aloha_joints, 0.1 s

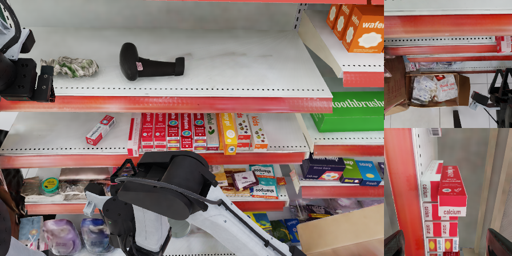R joints 67 142 53 88 66 -91, 313 110 36, 100 1 0, 0 2 100, 66. L joints 12 76 98 -83 6 12, 276 274 315, 50 1 -87, -2 -100 -2, 98. Camera -223 -16 702, 72 -4 -69, -4 -100 2
[0.216, 1.323, 1.716, -1.447, 0.102, 0.217, 1.00, 1.167, 2.483, 0.934, 1.538, 1.151, -1.580, 0.68]

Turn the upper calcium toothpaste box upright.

[0.216, 1.323, 1.716, -1.447, 0.102, 0.217, 1.00, 1.113, 2.483, 0.963, 1.511, 1.094, -1.580, 0.66]
